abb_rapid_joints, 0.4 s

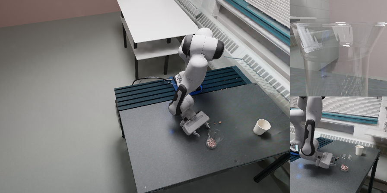R joints -28 36 -4 -147 127 97 -135, 441 -98 60, 91 37 -18, 38 -93 0, 78. Camera 973 -642 1151, -64 17 -75, 26 96 0
MoveAbsJ [-27.5,35.7,-4.3,-147.0,126.7,96.9,-135.2], vmax, fine, tool0;
g_MoveTo 77.7;

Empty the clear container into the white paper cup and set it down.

MoveAbsJ [-25.1,40.2,-0.3,-138.7,129.8,96.6,-134.0], vmax, fine, tool0;
